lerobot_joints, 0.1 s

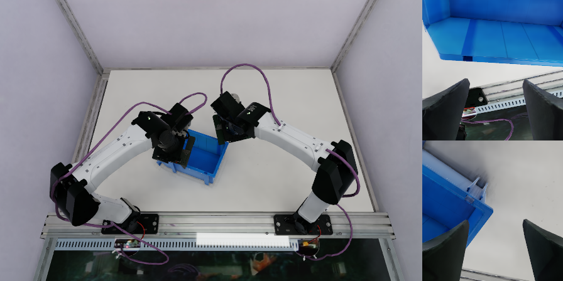R joints 47 95 84 -52 14 29, 274 -50 150, 47 14 -87, 26 -97 -2, 61. L joints -42 79 71 -69 -3 -25, 179 136 144, 20 -11 -97, -28 -96 5, 61. Camera -178 4 939, 49 2 -87, 1 -100 -1
{"right_j1.pos": 47.0, "right_j2.pos": 95.5, "right_j3.pos": 83.5, "right_j4.pos": -52.2, "right_j5.pos": 14.2, "right_j6.pos": 29.3, "right_grip.pos": 70, "left_j1.pos": -41.8, "left_j2.pos": 79.4, "left_j3.pos": 70.9, "left_j4.pos": -68.8, "left_j5.pos": -3.0, "left_j6.pos": -24.7, "left_grip.pos": 70}

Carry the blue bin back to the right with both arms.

{"right_j1.pos": 44.9, "right_j2.pos": 100.3, "right_j3.pos": 89.1, "right_j4.pos": -49.9, "right_j5.pos": 3.4, "right_j6.pos": 15.0, "right_grip.pos": 71, "left_j1.pos": -41.5, "left_j2.pos": 81.4, "left_j3.pos": 74.4, "left_j4.pos": -72.0, "left_j5.pos": -7.0, "left_j6.pos": -41.0, "left_grip.pos": 71}
